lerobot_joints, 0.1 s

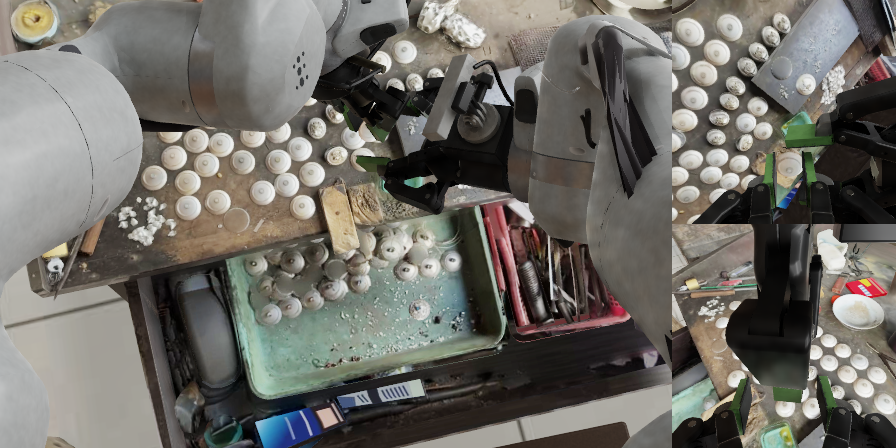R joints 66 15 -48 -148 120 126 -150, 462 -41 103, 37 78 -51, 90 -43 0, 62. L joints 3 22 -34 -121 -13 140 18, 474 -32 108, -15 -31 -94, -56 -75 34, 26. Camera 118 30 1101, 24 -2 -97, -8 -100 0
{"right_j1.pos": 66.3, "right_j2.pos": 15.1, "right_j3.pos": -48.2, "right_j4.pos": -147.6, "right_j5.pos": 120.4, "right_j6.pos": 126.2, "right_j7.pos": -150.1, "right_grip.pos": 70, "left_j1.pos": 3.5, "left_j2.pos": 22.1, "left_j3.pos": -34.1, "left_j4.pos": -121.4, "left_j5.pos": -12.6, "left_j6.pos": 139.5, "left_j7.pos": 18.0, "left_grip.pos": 30}

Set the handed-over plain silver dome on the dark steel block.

{"right_j1.pos": 66.3, "right_j2.pos": 15.6, "right_j3.pos": -48.1, "right_j4.pos": -147.1, "right_j5.pos": 122.2, "right_j6.pos": 125.6, "right_j7.pos": -150.2, "right_grip.pos": 71, "left_j1.pos": 3.5, "left_j2.pos": 22.1, "left_j3.pos": -34.1, "left_j4.pos": -121.4, "left_j5.pos": -12.6, "left_j6.pos": 139.5, "left_j7.pos": 18.0, "left_grip.pos": 0}
